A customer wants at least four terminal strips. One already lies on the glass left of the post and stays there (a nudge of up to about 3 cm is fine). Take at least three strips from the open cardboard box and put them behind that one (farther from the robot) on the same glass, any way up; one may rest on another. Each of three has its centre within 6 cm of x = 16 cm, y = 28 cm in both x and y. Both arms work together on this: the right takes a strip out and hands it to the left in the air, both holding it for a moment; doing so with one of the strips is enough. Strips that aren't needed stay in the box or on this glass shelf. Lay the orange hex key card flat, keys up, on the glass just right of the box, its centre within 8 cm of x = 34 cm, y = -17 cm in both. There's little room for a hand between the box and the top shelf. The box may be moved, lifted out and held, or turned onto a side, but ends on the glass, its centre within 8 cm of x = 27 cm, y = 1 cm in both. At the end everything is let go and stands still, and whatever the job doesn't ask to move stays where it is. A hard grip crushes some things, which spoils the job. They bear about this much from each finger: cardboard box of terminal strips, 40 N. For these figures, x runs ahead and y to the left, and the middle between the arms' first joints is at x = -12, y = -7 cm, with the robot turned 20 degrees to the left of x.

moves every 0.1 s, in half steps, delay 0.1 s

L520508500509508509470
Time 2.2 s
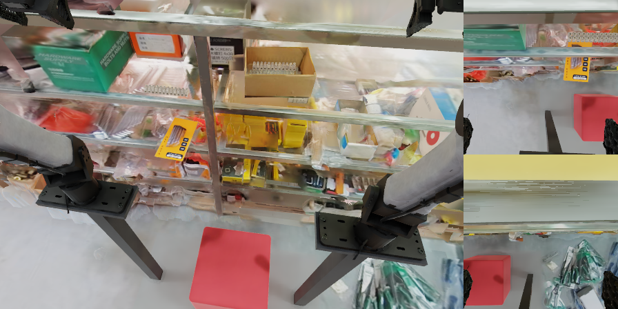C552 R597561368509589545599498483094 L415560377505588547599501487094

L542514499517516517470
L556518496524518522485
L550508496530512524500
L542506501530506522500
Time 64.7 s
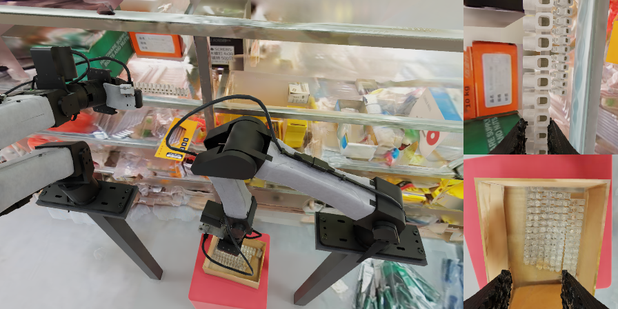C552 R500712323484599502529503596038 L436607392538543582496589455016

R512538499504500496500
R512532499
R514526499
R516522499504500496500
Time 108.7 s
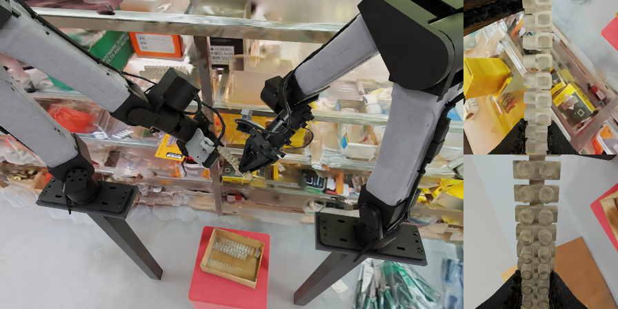C552 R509631340435564458551577539028 L496630358566573514439564452016

R502502500500500498518
hold
hold
hold
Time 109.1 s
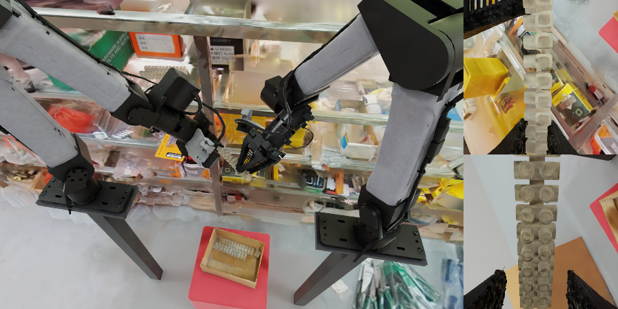C552 R509631340436564459551576539045 L495630358566574513439563452016

R522484502496498498500 L502498498
R542466505494496498500 L502498498
R566458491496494498500 L502498500
R580458472500492498500
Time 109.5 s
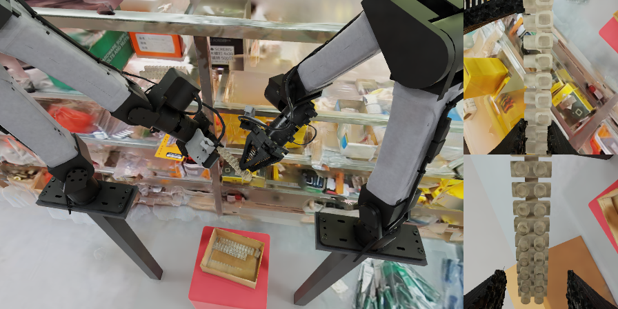C552 R513628342435564459552576538045 L495630358566574513439563452016

R569464457500490498500
R555484462510488495500 L474488506502490498490
R544504473519488493500 L447478514504480500490
R537512481521490490500 L433476517506476500490
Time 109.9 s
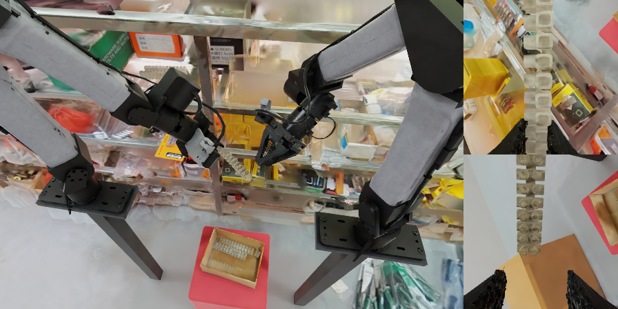C552 R521625340437568461552573545045 L495628358567573515441564451016

R522516502527490490500 L413480521506468504490
R508520521531490492500 L401494520503464510490
R502520522529490492500 L405504517501466512490
R498522522531488492500 L405498521503466510490
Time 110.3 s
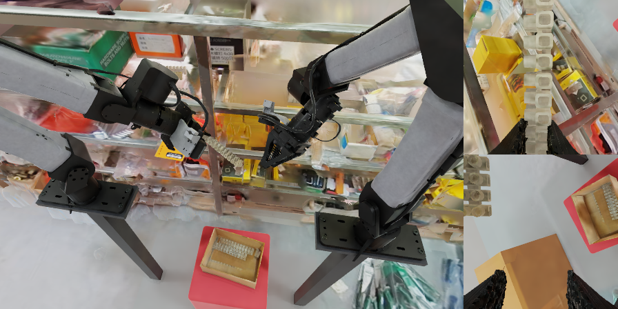C552 R524627343442575469554564555045 L485621362568569527451569447016

R494522521535486491500 L403494523505466508490
R495518516530488494500 L415500518505470508490
R496518520531488492500 L417496522506472504490
R494520525533486491500 L416500526506472504490
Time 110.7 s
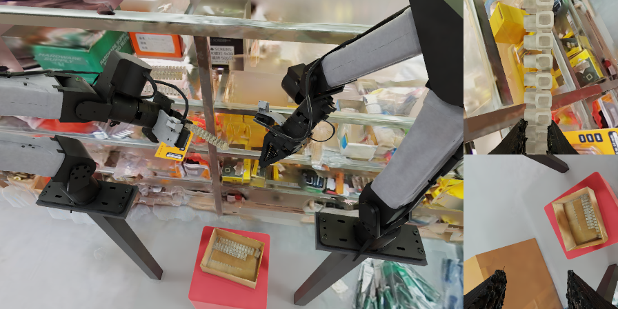C552 R523630346446581477553554566045 L475615366566565539461573444016

R495518518529488492500 L426504524506476504490
R496518520531488492500 L436496525510480501490
R496518524533486491500 L440494527512484499490
R494514523532486494500 L442496526512484499490
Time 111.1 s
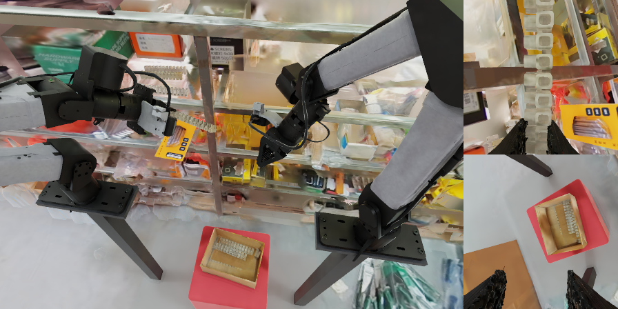C552 R522633349452586484552543574045 L464611372561559553474578443016

R492514525534486493500 L442494532516484499490
R494516525534486493500 L443492536518484499490
R494516523534486493500 L441490543520482498490
R492514527536486493500 L439490547520482498490
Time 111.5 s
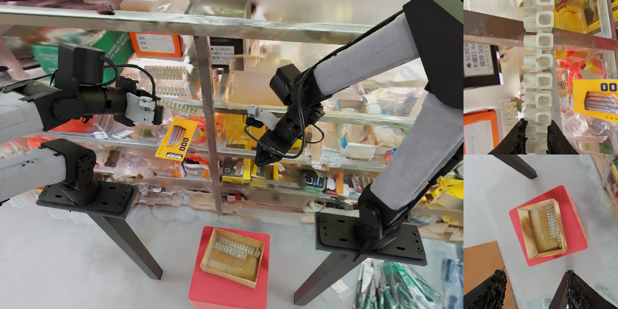C552 R521636352456589493549531582045 L454608380553554565484582446016

R490514531538486493500 L440484551524482498490
R490512531536486493500 L442482551526484498490
R488514533537488491500 L440492549522482500490
R488516533537488491500 L437502547516480501490
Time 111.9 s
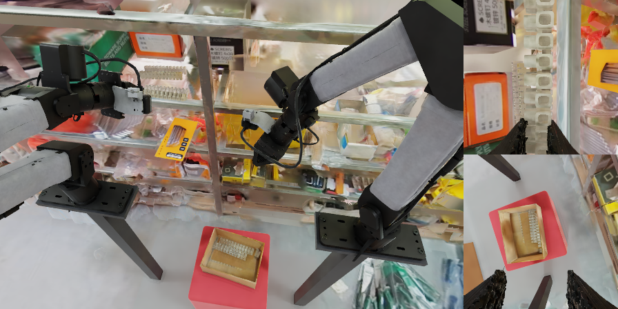C552 R520638356459591504545517587045 L443606387544547576493586450016

R488516529533488491500 L445504540514482501490
R484520531537488491500 L466498527514492503490
R479524536541488489500 L487494513514500503490
R470532532543486487500 L498492506512504503490
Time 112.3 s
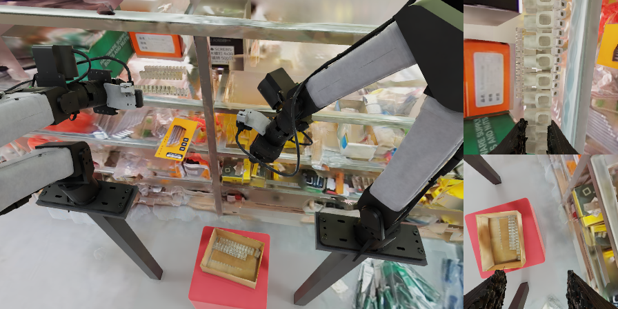C552 R517639359462591516541501591045 L436607392538545581498588452016

R465530537545486487500 L498498502508502503490
R457526539547486486500 L496502502506500504490
R453524542549488486500 L496504500504500506490
R447522540551488486500 L496504500504500504490
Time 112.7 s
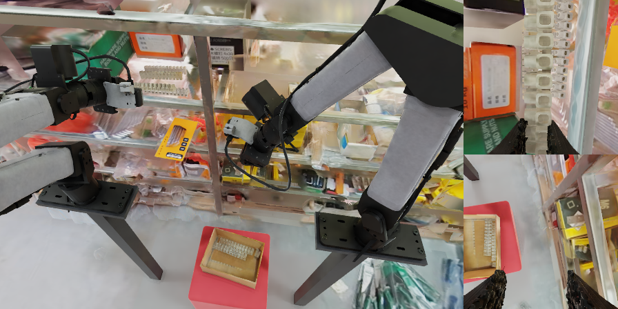C552 R510645362467589530531480593045 L436607392539544581497589454016

R441518541551488488500 L496500500
R435512545551488490500 L496500502
R430506551554488492500
R422500554556488494500
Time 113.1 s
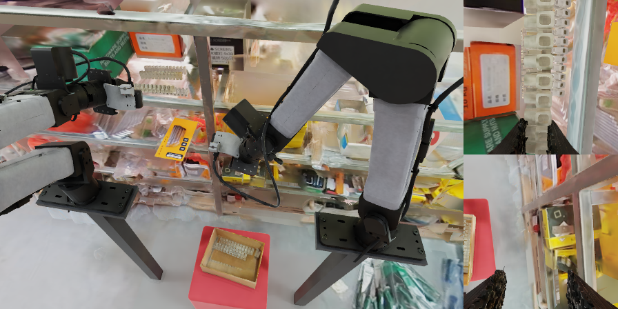C552 R503651363471586542521463591045 L436607392539543582496589455016

R420498552556486496500
R421498548554486494500
R425498548554488494500
R425500544554488494500
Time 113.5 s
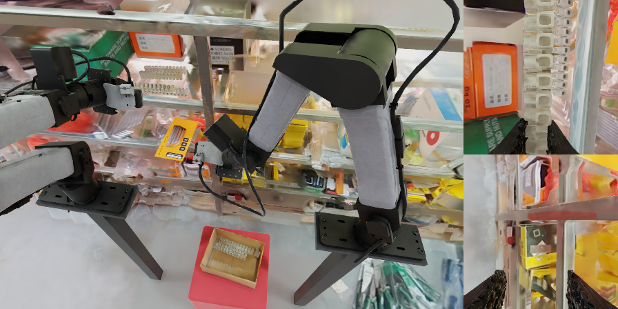C552 R493655367471578556510445583045 L436607393539543582496589455016

R425502540552488494500
R427504538550488494500
R429502538550488494500
R428500536552488494500
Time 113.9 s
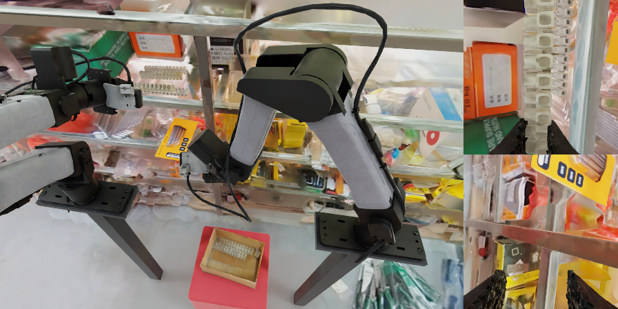C552 R483659371470568567499430571045 L436607393538543582496589455016

R428500534552488494500
R432498531550488494500
R440494529546490497500
R452490526542492497500
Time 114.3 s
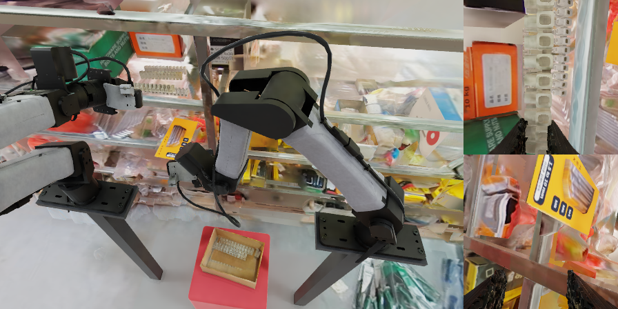C552 R473663374467556576489418556045 L436607393538543582496589455016

R467486519532496500500
R473488514526498500500
R477492510522500502500
R477498510520500502500
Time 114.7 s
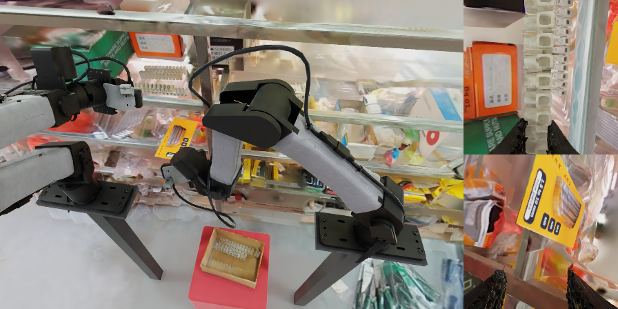C552 R469663377466549580485413547045 L436607393538543582496589455016

R480502506518500501500
R480504504516500501500
R480502504516500503500
R480502504516498503500
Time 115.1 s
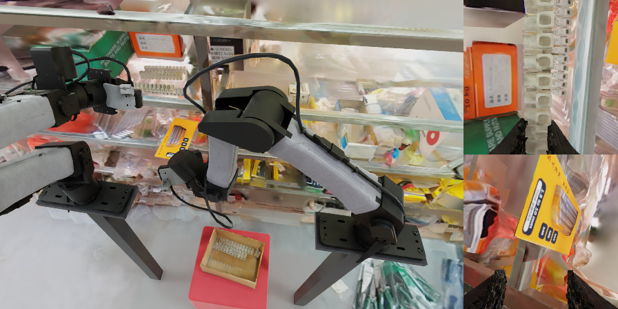C552 R466665377465546582482411543045 L436607393538543582496589455016

R486500503514500503500
R492496503512502503500
R494492500510502505500
R494490500511504507500
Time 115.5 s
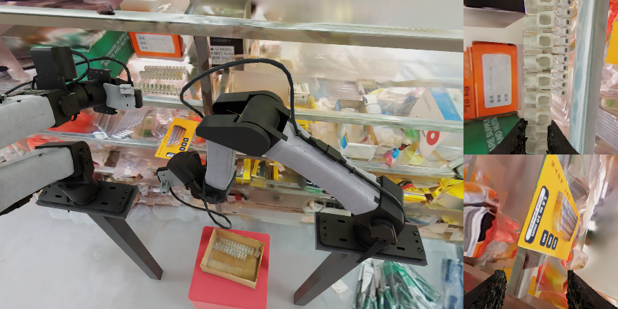C552 R465666378465545582480411540045 L436607393538543582496589455016

R494492500509504507500
R494494500508504505500
R496496498506502506500
R498496500504502504500
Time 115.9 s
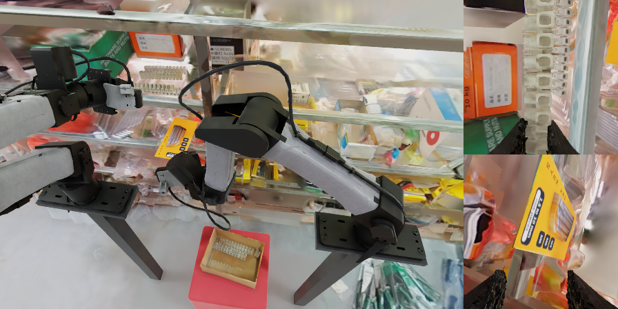C552 R465666377465542584482409538045 L436607393538543582496589455016

R500496502
hold
hold
hold
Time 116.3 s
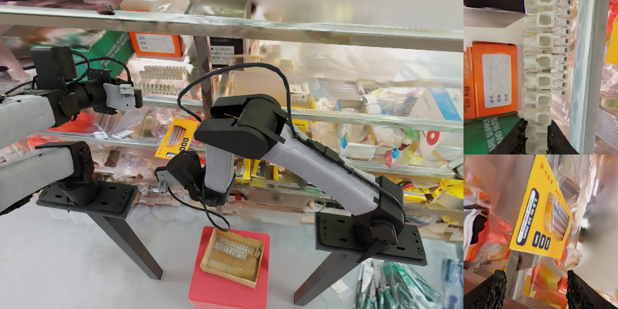C552 R465665378465540584484408537046 L436607393538543582496589455016

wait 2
R492508505512500505500 L498492522508496499490
R483514507523500512500 L495486544516492501490
R477524512531500514500 L493482563522490500490
R477522512535500515500 L489470571528488500490
